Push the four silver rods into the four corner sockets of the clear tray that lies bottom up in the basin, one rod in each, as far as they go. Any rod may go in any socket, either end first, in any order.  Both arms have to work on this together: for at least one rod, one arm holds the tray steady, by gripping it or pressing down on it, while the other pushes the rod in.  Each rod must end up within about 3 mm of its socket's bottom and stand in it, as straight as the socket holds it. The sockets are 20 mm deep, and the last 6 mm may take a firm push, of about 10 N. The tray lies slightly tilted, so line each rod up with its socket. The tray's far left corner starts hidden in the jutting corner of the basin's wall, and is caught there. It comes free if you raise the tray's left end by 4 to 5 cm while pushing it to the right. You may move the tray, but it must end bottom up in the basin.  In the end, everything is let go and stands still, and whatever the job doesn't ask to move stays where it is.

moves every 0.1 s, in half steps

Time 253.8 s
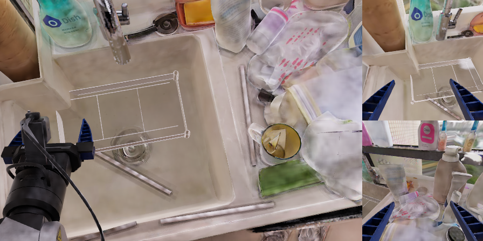C574 R594666340448526581584502554102e616673225 L436699309495557582600499506102e446696200

R480510494498498498500 L498508498500502502500
R459522488496494496500 L496518498
R441528485493490493500 L495526493493504505500e454490480
R435528484489490493500 L495526493491508507500e433484482
R435526484491490493500 L495522493493510509500
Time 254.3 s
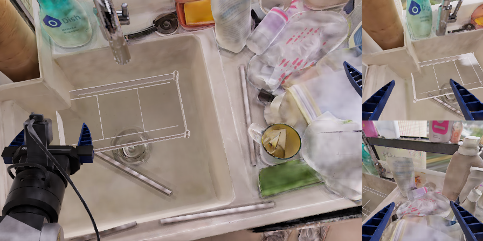C574 R582672337445534576581501558102e616674224 L435703308496559580600504502102e439694197

R435526484491488491500 L495522493493508507500
R433528484489488491500 L497522494493508507500e457484490
R431524486491486489500 L495520493493508507500e453482490
R455514492495490493500 L496514496495506506500
R455514492494492495500 L496514496495504506500
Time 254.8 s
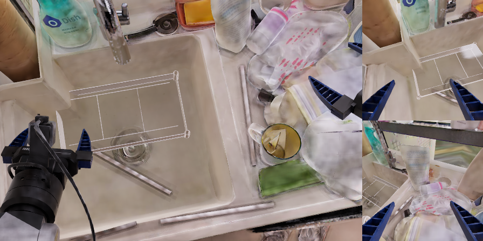C574 R568678334441544568576501565102e616673227 L434707307498563578599509495102e432692195

R443522489491490491500 L497520494493506507500
R429524486491486491500 L495522493493508507500e468486495
R455510492495492493500 L496514496496504504500e470486495
R457514492495492493485 L496516496495504506487
R443522489493490491485 L496520496493508507487
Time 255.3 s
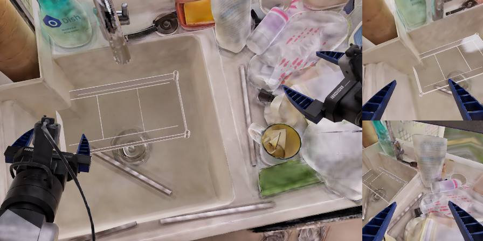C574 R555684331440553559571501571092e616672233 L433711306498566575598515489094e427689194

R429526484491488491492 L495522493491508507492
R455512490494490495500 L496512498495504506500
R457514490494492495487e504486524 L496512498495504506489e476486500
R447526489493492491487e501486532 L494518495493508507489e470482499
R433528484493488491493 L495522493493510507494
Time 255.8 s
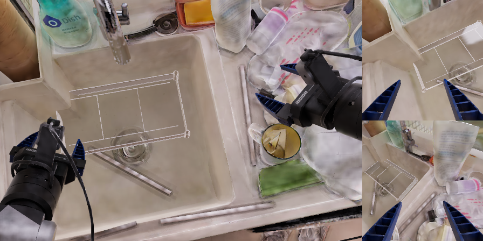C574 R541691328439561550565503576076e615670241 L432715305499570571597520482080e422686195

R457514490496492496500 L498512496496504504500
R457516488494492495487 L496514496495504506489
R445528485493492493487e489490537 L494518495493506507489
R433530482493490493494e486490543 L492522495493508507494e476484504
R461520488495494493500 L496514498496506504500e478484502
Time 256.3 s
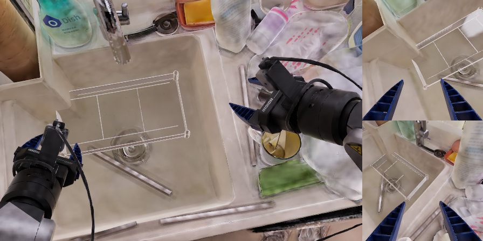C574 R528697325439567542560504580063e611670249 L431719304499573568594523476069e419684195

R461520488495494493487 L496514496495504506488
R449528483495494493487 L496518496493506507488
R438532478492492495493 L495522493491508507494
R459520486494494497500e490490525 L496514498496504504500
R461522486496494496488e492486525 L496514498496504504489
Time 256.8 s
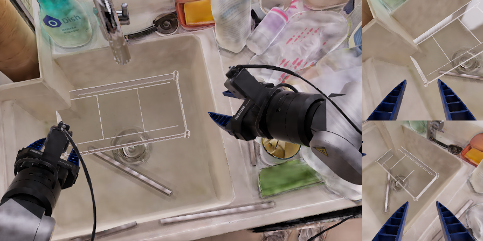C574 R517703321441572536557506582048e605670255 L430723303499576565592526471056e416683196

R455534482497494492488 L494518495493508507489e479484508
R440538475493494493493 L493520493491508507494e477482510
R461522485494496497500 L496512498495504506500
R463522485496496498487e484496519 L496514498495504506489
R456534480496496496488e476498522 L496520496493506505489
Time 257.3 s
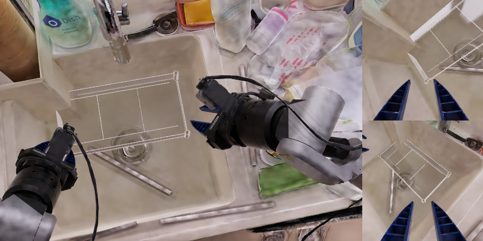C574 R506712316443576531554507584030e599671260 L429728302498579561589530465041e414680198

R446540473495492493494 L495522493491508507493
R463524483496496498500 L496512496494506503500e485486507
R465526483498498498493 L494512495496504504494e483486509
R458538478496496496493 L492518497493506507494
R447544467494494495500e461506515 L494522495491508507500
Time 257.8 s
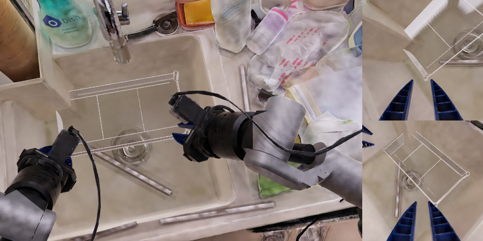C574 R495721310445580526551508585020e590674263 L428732301497583556585532458032e411678200

R467526483e479496514 L496512498496504504500
R470528481496496498500 L494514495496504504500
R462538479496498496500 L494518495493508505500
R452546470496498496500 L494520495491508507500
R468528479 L496512498495504506500
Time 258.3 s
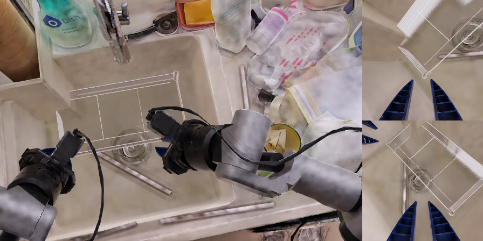C574 R486730304447582522550509586020e582677264 L427736300496586552581533451032e410677202

R472530479496498498500 L496512498495504506500e489488511
R464542477 L494518495492506505500e487486515
R457550468496498498500 L492520497492508505500
R474532476 L494512497496504504500
R476534480498498498500 L496514498495504506500
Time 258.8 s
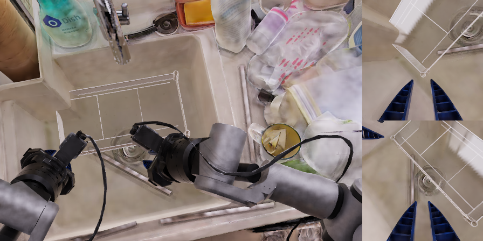C574 R478739299449584520549510587020e575680261 L426740299495588547577534446032e409675205

R470546479 L494518499493506505500
R470550471496498498500 L496520500492506505500
R480538476 L498514500494506503500
R485532487 L500514502e495492512
R489530489e490498503 L498514502498502502500
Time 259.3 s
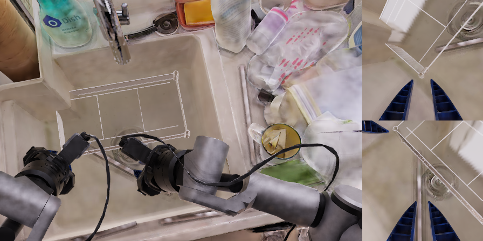C574 R472749294449584518548510587020e569682259 L425744299494590543574533441032e408675208

R493528489e493496505 L496512502
R494520495 L498508502
R494516497 L500506502498502502500
R494514497 L500506502
R496512496 L502506502
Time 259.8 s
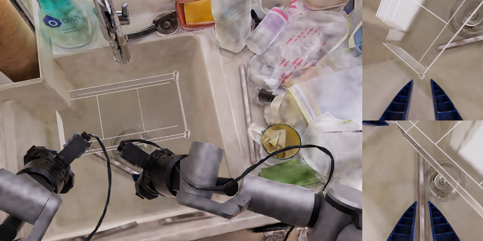C574 R471754293449584518548510587020e567682259 L425746300493590542572534440032e409675209

R496512496498500498500e495494510 L502506500
R496514496e495492512 L502506502
R498510502 L500506502
R500506500 Le495494506
Le495494506
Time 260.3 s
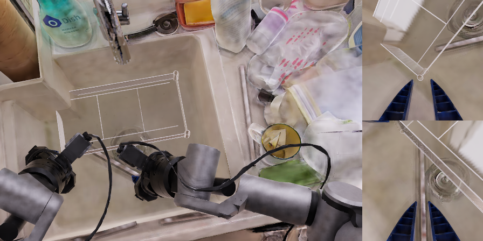C574 R471756292450585517548510587020e566681260 L425747300494590542572533440032e409675210

hold
hold
hold
R498504502 L498504502
R498508502 L498510504500502502500
R498510502502500502500 L497512506
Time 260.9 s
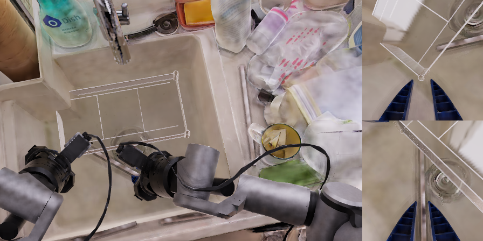C574 R470757293450585518549510587020e566681260 L424748300493590542572534439032e409674210

R498510502 L499512506
R502512498 L499510506
R500512498e503494508 L501510506
R500510498e503492510 L501510506
R502506502 L501510506
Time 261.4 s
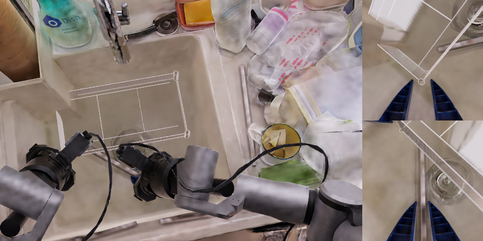C574 R470760293449584518548510587020e565681261 L424751302493590542572534439032e410675211

R502506500 L502512504
R502506500 L501512506
R500506498 L501512506
R500506498 L501510506
R500504498e503494508 L502508504
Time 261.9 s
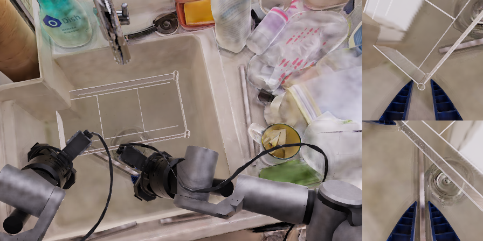C574 R469761293449584518549511587020e565681261 L423754303493590542572534439032e411676212

R502508498e503494510 L502504502
R502510500
R502510500
R500508498
R500510498
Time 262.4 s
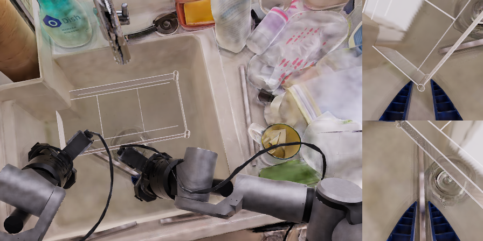C574 R469763293449584518549510587020e565680262 L424754303493590542572534439032e411676213

R500508498
R502506498500500502480 L502500500498500500469
R500504498500500502480 L502500500498500500469
R504504498500500500492e503494508 L500500500500500500481
R504504498500500498492e501494508 L500500500500500500481
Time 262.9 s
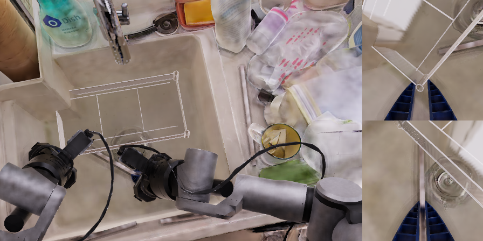C574 R469763293448583519549511587009e565680262 L424754303493591541572534439020e411676213

R506504499500498498492 L500500500500500500481
R506504497
R506504499
R504504498
R504504498
R504504498
R504504498
R504504498
R504504498
R507502495498492498492
R507498491498486498492
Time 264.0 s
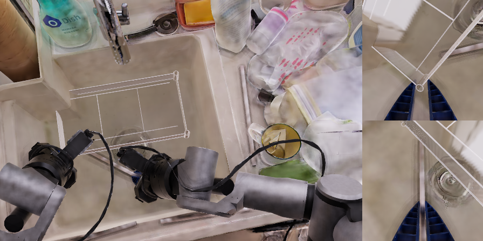C574 R469763292448584516544511589009e565679264 L424754303493591541572534439020e411676213

R509494491502478498492
R509490487502468500492
R510472499504472496492
R511454517509478491493
R506446521513472489493
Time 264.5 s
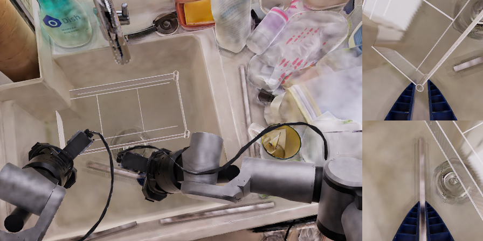C574 R473758291450586506522506597008e567672271 L424754303493591541572534439020e411676213

R510448527515468489493
R511452529515468487493
R513454531515468487493
R513454531517468487493
R517456536517468487492
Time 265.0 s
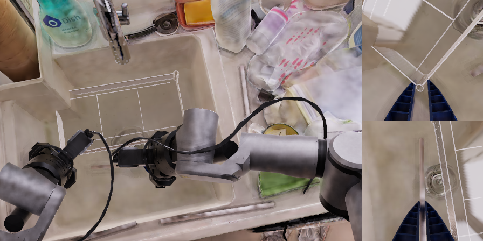C574 R478747297460592504492492599009e566662279 L424754303493591541572534439020e411676213

R515454533517468487492
R519456538519470488492
R517456536519468490492
R519456536519468488492
R521456538519470488492
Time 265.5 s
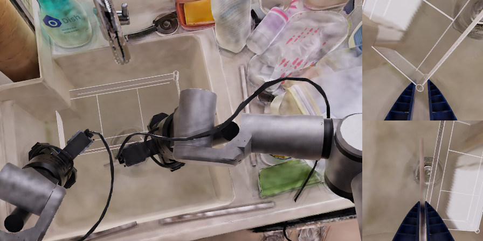C574 R484737307470595509462480590009e566652284 L424754303493591541572534439020e411676213

R519456540519470488492e503472512
R520456542521470488492
R516454542521472490492
R520456544521472488492
R520458544521472486492
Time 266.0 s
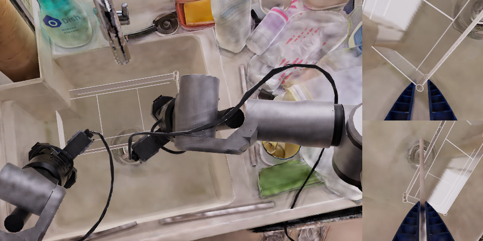C574 R491727317478596519436471572009e567644287 L424754303493591541572534439020e411676213

R518458546523472486492
R516458548523472488492
R516460548523472486492
R516460550525474484492
R512462549525476484492
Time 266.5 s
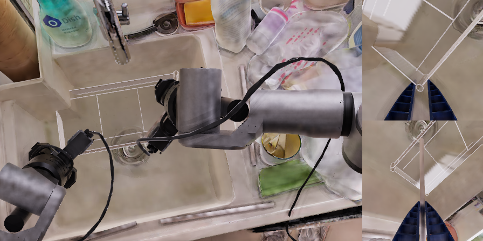C574 R496718330485592535417469546009e567636289 L424754303493591541572534439020e411676213

R512464551525476484492
R510466551525476484492
R506468551524476484492
R501470552524476482492
R501470556526478482492
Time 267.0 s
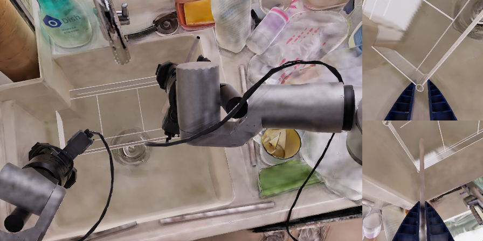C574 R499710344490584553405477520009e566632289 L424754303493591541572534439020e411676213

R493474552526480482492
R492480549524482482492
R491488529515488489492
R492490525511490491492
R488492527513488489492
